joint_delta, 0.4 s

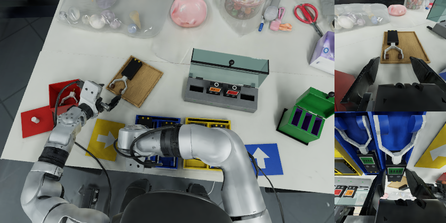R joints -111 3 98 14 -5 8 66, 239 111 59, 30 1 -95, -6 100 -1, 40. L joints -19 56 -14 18 -46 10 -22, 371 247 41, 83 -34 -44, -39 -92 -2, 67. Camera 94 17 692, 34 5 -94, 15 -99 0

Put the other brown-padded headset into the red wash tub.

R524501520486486524474489 L452454477586535468477501
